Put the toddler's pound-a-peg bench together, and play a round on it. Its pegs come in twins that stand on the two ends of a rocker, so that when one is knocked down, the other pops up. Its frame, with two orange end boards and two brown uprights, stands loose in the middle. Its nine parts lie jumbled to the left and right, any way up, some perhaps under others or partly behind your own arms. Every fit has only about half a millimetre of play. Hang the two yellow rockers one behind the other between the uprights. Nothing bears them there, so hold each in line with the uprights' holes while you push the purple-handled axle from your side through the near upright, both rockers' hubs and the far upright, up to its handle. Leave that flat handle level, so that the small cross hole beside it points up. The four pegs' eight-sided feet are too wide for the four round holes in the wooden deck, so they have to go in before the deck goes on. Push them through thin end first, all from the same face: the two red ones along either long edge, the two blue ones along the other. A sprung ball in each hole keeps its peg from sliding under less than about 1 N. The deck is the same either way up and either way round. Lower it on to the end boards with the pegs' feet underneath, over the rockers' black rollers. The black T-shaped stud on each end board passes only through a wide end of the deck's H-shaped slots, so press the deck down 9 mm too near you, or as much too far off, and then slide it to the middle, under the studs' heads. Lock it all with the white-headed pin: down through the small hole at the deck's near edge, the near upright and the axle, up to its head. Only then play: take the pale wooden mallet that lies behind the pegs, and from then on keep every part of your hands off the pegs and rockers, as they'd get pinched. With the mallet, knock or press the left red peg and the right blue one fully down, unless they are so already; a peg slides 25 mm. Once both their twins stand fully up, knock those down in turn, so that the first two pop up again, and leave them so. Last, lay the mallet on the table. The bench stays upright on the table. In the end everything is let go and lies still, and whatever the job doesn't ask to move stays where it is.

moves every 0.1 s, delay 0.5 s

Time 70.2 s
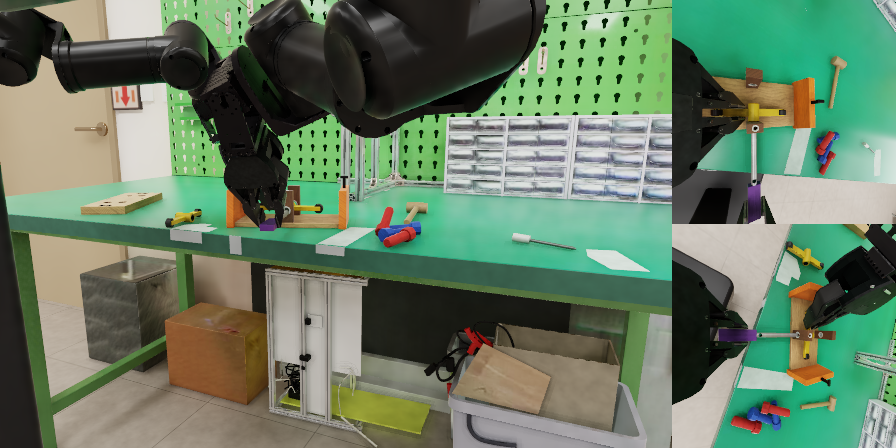C511 R474535426509583555600494492022e513487330 L471536466547588497491501400014e374469436

R502497507
R502496505
R502496505 L500501498
R502496505 L500501498
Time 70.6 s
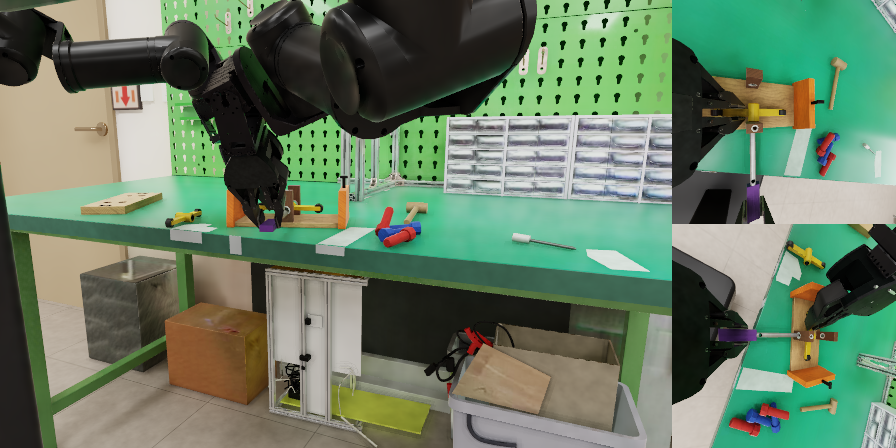C511 R474536427509584553600494493022e513487332 L471536467547588498492502400014e374468436

R502496505 L500501498
R502496505 L500501498
R502496505
R502496505
R502496505
R502496505
R502496505
R502496505
R501496501500501500490 L500501500
R500496497498502500490 L499501501499501500490
R501497498 L499501502
R500498499 L499500503
R500499499498500500490 L499500503
R500499502 L499500503
